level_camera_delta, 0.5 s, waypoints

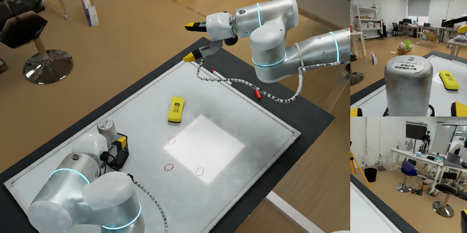R 29 781 938, -93 35 10, 5 -15 99, 134. L -216 859 577, 12 41 91, 99 -1 -13, 91. Camera 1018, 0 79 61, 100 0 0

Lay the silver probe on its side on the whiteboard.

L501515506500500501460
